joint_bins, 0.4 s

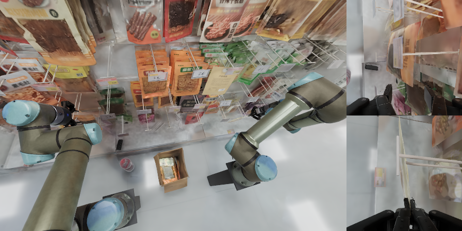R joints 25 -44 109 -152 -72 27, 430 -780 276, 27 18 -95, 96 -6 26, 2. L joints 90 -104 128 -141 -92 94, 459 496 653, 45 -3 -89, 89 -6 45, 54. Camera 24 160 1314, 45 -20 -87, -25 -96 9

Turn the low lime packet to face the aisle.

129 130 127 127 128 129 0 128 128 128 128 128 128 158
